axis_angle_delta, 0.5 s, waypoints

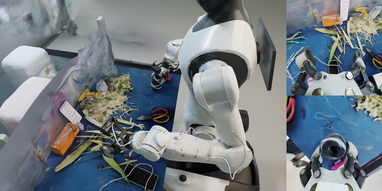R 256 -240 69, 35 45 -82, 78 -62 -1, 70. L 351 349 241, 79 -21 -58, -27 -96 -1, 120. Camera 123 721 968, 16 -66 -73, -97 -23 0

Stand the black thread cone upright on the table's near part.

right position: 0.8 9.5 4.0; rotation: -0.07 -0.04 1.00 10.2; gripper: 5.2
